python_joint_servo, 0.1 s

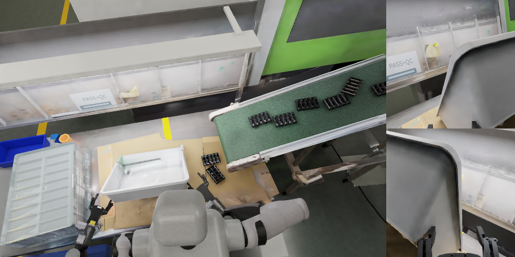R joints 34 61 -107 -123 -3 -19 -64, 300 -45 226, 78 58 22, 49 -80 35, 67. L joints 52 11 -50 -110 -37 -20 -60, 251 413 213, 94 -33 -4, -33 -92 -20, 67. Camera -98 -19 1334, 54 -4 -84, -9 -100 -1
right.servo_j([0.596, 1.073, -1.868, -2.146, -0.054, -0.326, -1.123])
right.gripper.move(0.067)
left.servo_j([0.915, 0.189, -0.877, -1.918, -0.644, -0.348, -1.044])
left.gripper.move(0.067)

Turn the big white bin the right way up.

right.servo_j([0.560, 1.067, -1.885, -2.149, -0.075, -0.330, -1.119])
right.gripper.move(0.070)
left.servo_j([0.959, 0.196, -0.846, -1.917, -0.655, -0.385, -1.055])
left.gripper.move(0.070)
